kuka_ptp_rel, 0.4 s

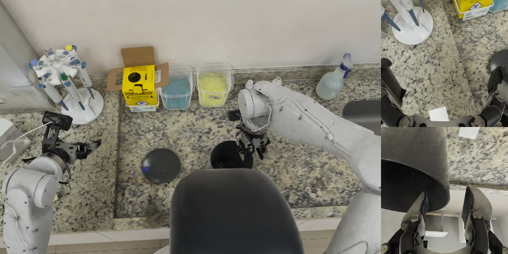R joints 39 -63 -41 -86 43 33 81, 395 -175 160, -24 -3 -97, 18 -98 -1, 51. L joints 81 -49 -111 -126 36 -3 -75, 456 352 234, 79 -19 -59, -26 -97 -3, 120. Camera 57 39 1093, 43 -3 -90, -5 -100 0

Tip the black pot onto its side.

R: PTP_REL {A1 0.40, A2 -1.16, A3 -2.41, A4 0.02, A5 2.20, A6 -0.97, A7 -2.23}
R: GRIP(49.7)
